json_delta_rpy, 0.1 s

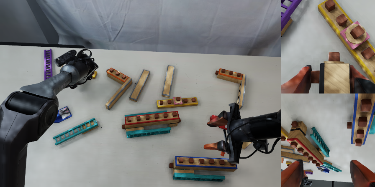R 254 -204 158, 17 59 -79, -98 17 -8, 56. L 522 273 42, 36 38 -85, 71 -71 -2, 42. Camera -7 -9 758, 55 3 -83, 5 -100 0

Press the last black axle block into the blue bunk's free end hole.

{"right": {"position": {"x": 14.2, "y": 0.7, "z": 7.7}, "rotation": {"roll": 2.1, "pitch": -1.4, "yaw": -2.9}, "grip": 0.57}, "left": {"position": {"x": 8.8, "y": -13.1, "z": 4.1}, "rotation": {"roll": 1.4, "pitch": -0.7, "yaw": -6.4}, "grip": 0.00}}
